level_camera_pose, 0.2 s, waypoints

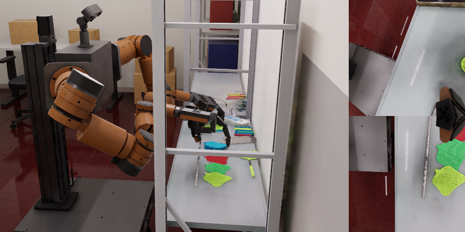R 140 708 1613, 0 100 0, -69 0 72, 112, tips -94 -59 161, -150 -178 146, -125 -198 142, -37 -90 43, -19 -109 34. L 180 822 2111, -18 98 -13, 50 20 84, 104, tips -94 60 159, -144 170 140, -119 190 140, -37 90 42, -19 109 34. Camera 851, 0 34 94, 100 0 0
R535677653500600500431500572112t500500500i500500500m500500500r500500500l500500500 L545706778482598487550520584104t500500500i500500500m500500500r500500500l500500500

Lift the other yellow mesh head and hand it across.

R535677653501600500431500572111t501500500i499499500l500500501 L544706778482598487550520584103i499501499r500500501
